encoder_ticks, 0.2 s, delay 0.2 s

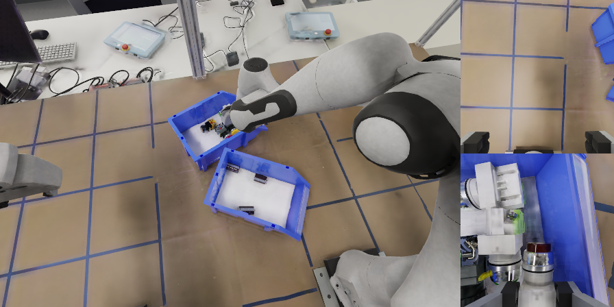R joints 13 42 7 -105 -5 148 53, 610 -155 69, 2 4 -100, 23 -97 -3, 27. L joints 1 -41 1 -154 -1 112 45, 328 373 387, 0 -2 -100, 3 -100 2, 78. Camera 152 9 799, 40 -9 -91, -21 -98 0
2191,2529,2127,858,1986,3733,2657,27,2055,1578,2057,300,2041,3325,2555,78

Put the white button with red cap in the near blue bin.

2180,2414,2139,830,2004,3648,2646,0,2055,1578,2057,300,2041,3325,2555,78
